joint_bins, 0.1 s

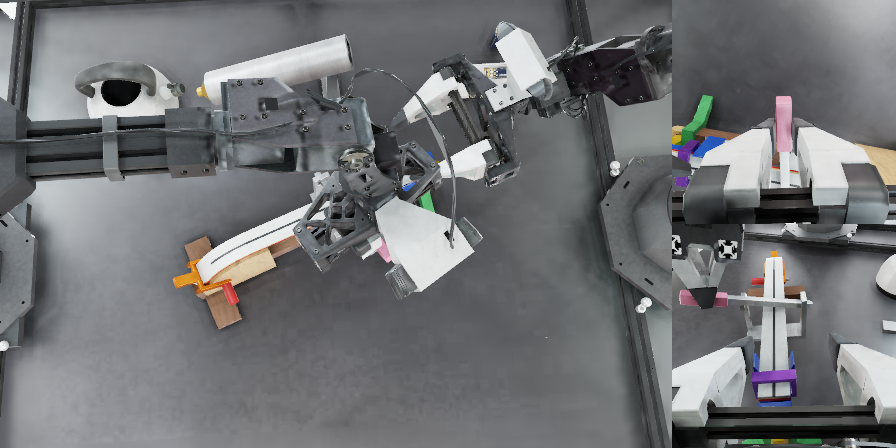R joints -44 8 56 -69 -65 25, 92 -105 139, -31 93 -20, 95 31 0, 59. L joints 3 30 -22 -12 74 62, -14 -61 140, -18 -14 -97, -55 84 -2, 12. Camera -164 -5 782, 26 -2 -97, -7 -100 0

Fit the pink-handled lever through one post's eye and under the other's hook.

128 128 128 128 128 128 243 125 133 122 136 133 123 0
